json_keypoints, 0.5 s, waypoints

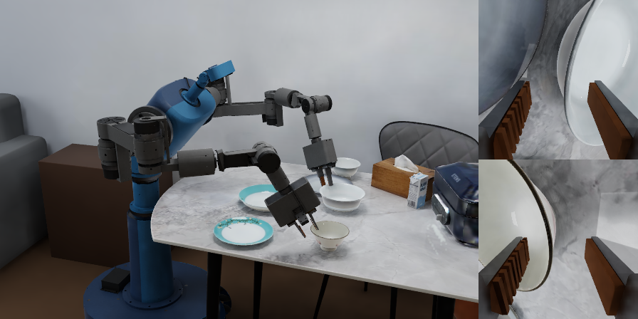R 709 -268 67, 43 25 -87, -76 -42 -50, 36. L 685 112 63, 36 -31 -88, 68 -57 47, 36. Base. Head 0 67. Camera 998 -1646 796, -33 88 -34, 94 35 0
{"right": {"points": [657.1, -298.2, 170.6, 730.2, -256.4, 80.7, 688.0, -280.0, 52.8]}, "left": {"points": [642.4, 149.0, 168.6, 703.9, 96.2, 75.9, 666.5, 127.6, 49.7]}, "base": [0.0, 0.0, 0.000], "head": [0.001, 1.170]}

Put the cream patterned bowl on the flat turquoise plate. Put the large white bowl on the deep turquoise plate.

{"right": {"points": [664.3, -293.5, 155.0, 737.8, -251.5, 65.4, 695.3, -275.3, 37.1]}, "left": {"points": [648.5, 144.0, 153.9, 710.0, 91.2, 61.2, 672.5, 122.7, 35.0]}, "base": [-0.1, 0.0, 0.000], "head": [0.000, 1.169]}
